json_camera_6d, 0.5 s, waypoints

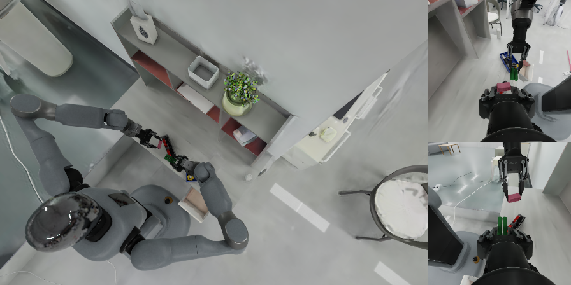R -240 98 1479, -65 -17 74, 47 -85 22, 31. L -301 10 1448, 54 39 75, -35 91 -23, 43. Camera 1611, 0 -25 -97
{"right": {"position": [-0.240, 0.098, 1.479], "rotation": [-0.593, -0.490, -0.638, 0.471, -0.855, 0.218], "gripper": 0.031}, "left": {"position": [-0.301, 0.010, 1.448], "rotation": [0.768, 0.137, -0.626, -0.347, 0.910, -0.226], "gripper": 0.043}}

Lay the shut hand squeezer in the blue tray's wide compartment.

{"right": {"position": [-0.240, 0.098, 1.478], "rotation": [-0.592, -0.490, -0.640, 0.471, -0.855, 0.219], "gripper": 0.000}, "left": {"position": [-0.302, 0.062, 1.469], "rotation": [0.701, 0.321, -0.637, -0.580, 0.777, -0.246], "gripper": 0.000}}
